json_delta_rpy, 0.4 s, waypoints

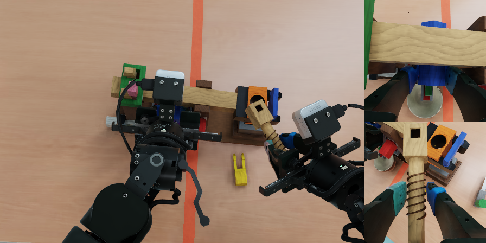R 236 -131 173, 56 49 -67, 49 -85 -22, 20. L 304 29 101, 64 -5 -76, -8 -100 1, 27. Camera 44 4 914, 29 1 -96, 3 -100 0

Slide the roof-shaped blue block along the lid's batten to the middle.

{"right": {"position": {"x": 0.3, "y": -0.1, "z": 0.1}, "rotation": {"roll": 0.0, "pitch": -0.1, "yaw": -0.1}, "grip": 0.00}, "left": {"position": {"x": -2.1, "y": 1.7, "z": -0.4}, "rotation": {"roll": 0.4, "pitch": -0.4, "yaw": -0.2}, "grip": 0.46}}
